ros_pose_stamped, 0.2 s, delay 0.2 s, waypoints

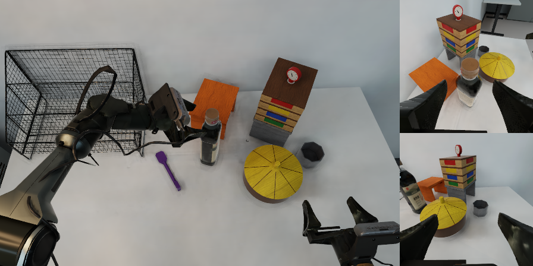R 184 -288 164, 97 3 -25, 3 -100 -3, 100. L 384 7 235, 22 -82 -52, -97 -26 1, 71. Camera 25 15 792, 50 -3 -87, -5 -100 0
right_pose: {position: {x: 0.1837, y: -0.2880, z: 0.1642}, orientation: {x: -0.789, y: 0.000, z: -0.614, w: 0.021}}
right_gripper: {position: 0.0998}
left_pose: {position: {x: 0.3841, y: 0.0071, z: 0.2354}, orientation: {x: 0.694, y: -0.529, z: 0.387, w: 0.299}}
left_gripper: {position: 0.0712}

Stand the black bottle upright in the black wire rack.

left_pose: {position: {x: 0.3854, y: 0.0038, z: 0.2394}, orientation: {x: 0.689, y: -0.529, z: 0.392, w: 0.303}}
left_gripper: {position: 0.0701}
